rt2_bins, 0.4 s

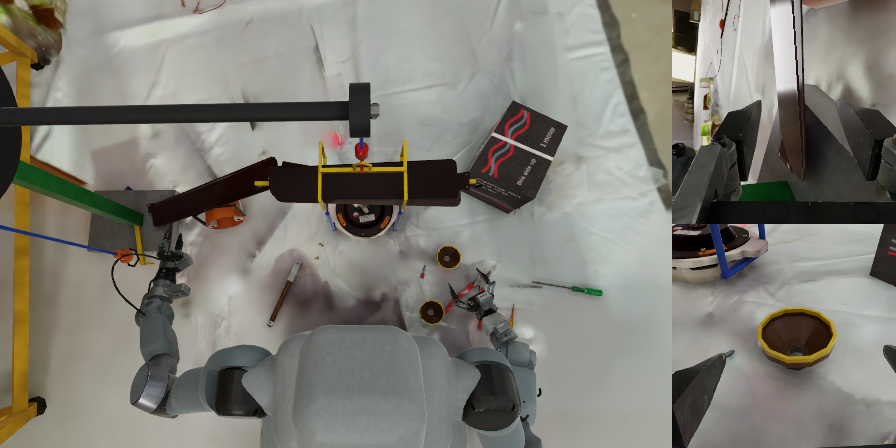R 245 -316 90, 83 41 -39, 45 -89 4, 101. L 384 626 120, 93 3 -37, -35 -28 -90, 49. Camera 127 -7 1591, 19 7 -98, 1 -100 -6

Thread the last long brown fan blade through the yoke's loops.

0 127 127 119 133 128 127 1 128 128 128 128 128 128 129
